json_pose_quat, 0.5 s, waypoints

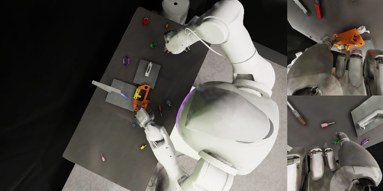R 399 -348 87, -15 6 -99, -29 95 10, 49, tips -58 -57 202, -55 -115 202, -29 -70 100, -9 -76 95, 8 -85 85. L 346 80 59, 9 -47 -88, 99 15 2, 14, tips -43 85 191, -41 107 191, -23 78 97, -4 79 90, 17 85 83. Camera 347 107 1089, 4 -9 -100, -90 -44 0
{"right": {"position": [0.399, -0.348, 0.087], "rotation": [0.069, 0.151, -0.985, -0.042], "gripper": 0.049, "thumb": [-0.058, -0.057, 0.202], "index": [-0.055, -0.115, 0.202], "middle": [-0.029, -0.070, 0.100], "ring": [-0.009, -0.076, 0.095], "little": [0.008, -0.085, 0.085]}, "left": {"position": [0.346, 0.080, 0.059], "rotation": [0.192, 0.632, 0.735, -0.152], "gripper": 0.014, "thumb": [-0.043, 0.085, 0.191], "index": [-0.041, 0.107, 0.191], "middle": [-0.023, 0.078, 0.097], "ring": [-0.004, 0.079, 0.090], "little": [0.017, 0.085, 0.083]}}

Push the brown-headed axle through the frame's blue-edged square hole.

{"right": {"position": [0.333, -0.415, 0.059], "rotation": [0.161, -0.059, -0.985, -0.012], "gripper": 0.051, "index": [-0.055, -0.114, 0.202]}, "left": {"rotation": [0.193, 0.632, 0.735, -0.152], "gripper": 0.000, "index": [-0.041, 0.106, 0.191]}}
